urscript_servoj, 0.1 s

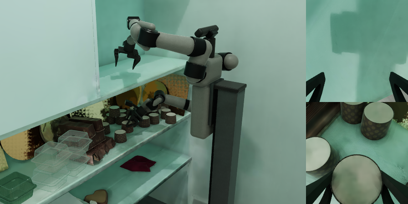R joints 11 8 -40 -121 -12 58 -11, 431 102 71, 56 52 -65, 68 -73 0, 60. L joints -100 54 -67 -106 103 82 12, 395 151 430, 29 2 -96, -66 -72 -22, 89. Camera -742 1469 858, 55 -76 -34, -81 -59 0
servoj([0.1873, 0.1399, -0.6959, -2.1042, -0.2103, 1.0126, -0.1854]) # right
rq_move(84) # right
servoj([-1.7512, 0.9417, -1.1701, -1.8469, 1.8051, 1.4376, 0.2068]) # left
rq_move(3) # left

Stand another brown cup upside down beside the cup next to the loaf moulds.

servoj([0.2092, 0.1445, -0.7172, -2.1044, -0.2153, 0.9996, -0.1599]) # right
rq_move(86) # right
